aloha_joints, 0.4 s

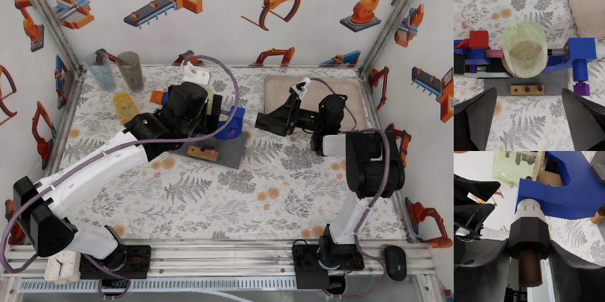R joints 2 105 46 60 -74 78, 352 -123 199, 25 97 0, 22 -6 -97, 43. L joints -48 81 77 -30 -28 -16, 324 62 276, 83 -23 -51, -26 -97 1, 78. Camera -172 7 954, 49 -2 -87, -1 -100 2
[-0.830, 1.413, 1.349, -0.527, -0.492, -0.276, 0.82, 0.028, 1.839, 0.808, 1.045, -1.287, 1.355, 0.45]

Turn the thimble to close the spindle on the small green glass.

[-0.830, 1.413, 1.349, -0.527, -0.492, -0.276, 0.83, 0.030, 1.907, 0.769, 1.168, -1.278, 2.030, 0.00]
